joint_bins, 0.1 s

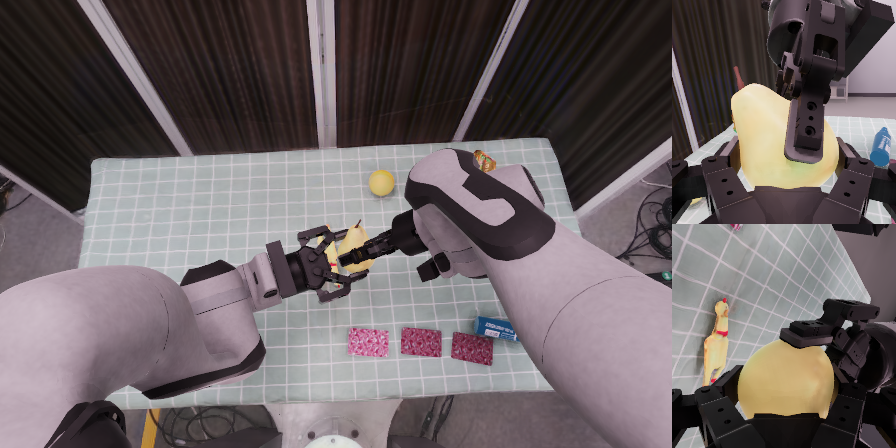R joints 5 4 5 -137 60 122 68, 442 -27 182, -12 73 -67, -52 53 67, 65. L joints -17 9 6 -153 -121 104 124, 443 -25 184, 39 -91 -9, -92 -39 -9, 69. Camera 198 -12 915, 38 3 -92, 5 -100 -1

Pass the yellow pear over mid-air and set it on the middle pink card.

128 128 129 127 129 129 128 76 128 128 128 128 128 128 128 88
